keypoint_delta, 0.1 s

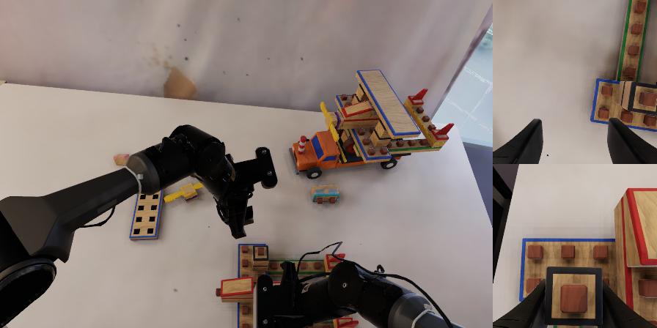R 37 646 140, -51 86 1, 1 0 100, 31. L -3 573 329, 31 95 11, 16 6 -99, 49. Camera 733, 0 79 61, 100 0 0

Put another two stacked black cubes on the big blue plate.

R499501496501502528500502467 L500500500500500496499499505
